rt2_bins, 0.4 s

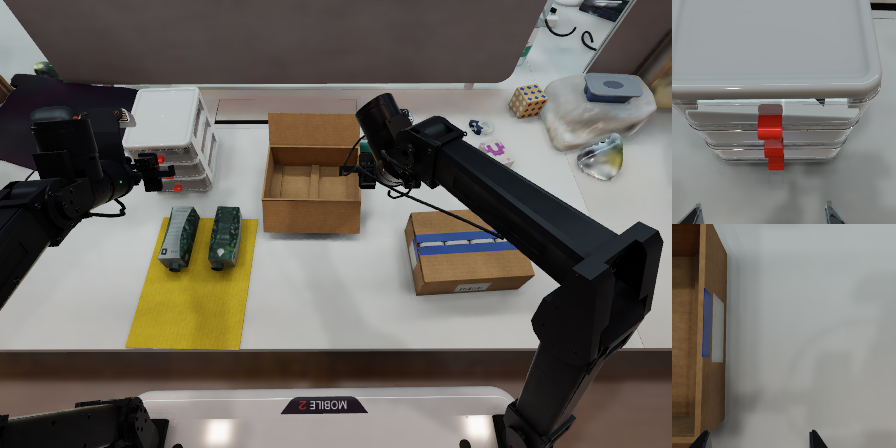R 432 -104 145, 53 -1 -85, -1 -100 1, 38. L 417 336 188, 76 4 -65, 6 -100 0, 42. Camera 0 -4 704, 50 -1 -86, -1 -100 1

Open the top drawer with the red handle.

0 116 95 136 117 131 175 0 154 130 101 128 128 128 134
